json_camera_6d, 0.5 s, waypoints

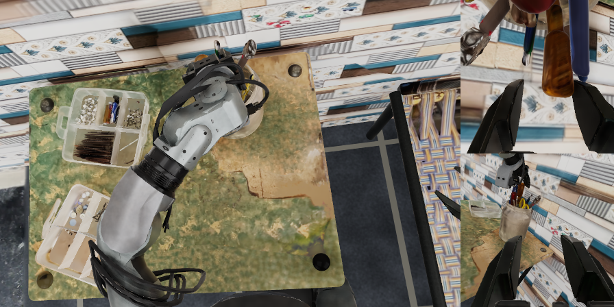R 310 42 583, -79 -59 18, 57 -81 -15, 36. L -38 -151 674, -17 -54 82, -91 40 8, 41. Camera 848, -11 -23 -97
{"right": {"position": [0.310, 0.042, 0.583], "rotation": [-0.229, 0.014, -0.973, 0.573, -0.806, -0.147], "gripper": 0.036}, "left": {"position": [-0.038, -0.151, 0.674], "rotation": [0.374, 0.737, 0.563, -0.912, 0.402, 0.080], "gripper": 0.041}}

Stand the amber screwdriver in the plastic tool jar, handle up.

{"right": {"position": [0.310, 0.042, 0.584], "rotation": [-0.229, 0.013, -0.973, 0.574, -0.806, -0.146], "gripper": 0.037}, "left": {"position": [-0.036, -0.144, 0.650], "rotation": [0.371, 0.738, 0.564, -0.914, 0.397, 0.083], "gripper": 0.041}}
